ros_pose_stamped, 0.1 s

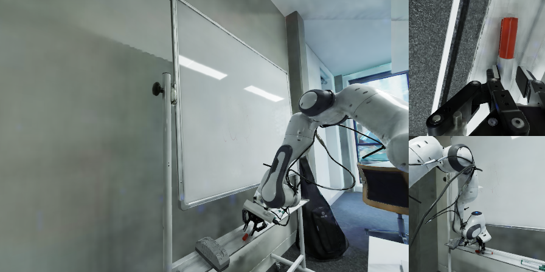R 598 -91 29, 43 10 -90, 87 21 44, 28. Camera 118 689 439, 70 -71 8, -71 -70 -3
pose: {position: {x: 0.5976, y: -0.0907, z: 0.0293}, orientation: {x: 0.602, y: 0.766, z: 0.176, w: 0.140}}
gripper: {position: 0.0282}

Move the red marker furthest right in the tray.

pose: {position: {x: 0.5966, y: -0.0913, z: 0.0225}, orientation: {x: 0.600, y: 0.768, z: 0.175, w: 0.140}}
gripper: {position: 0.0218}
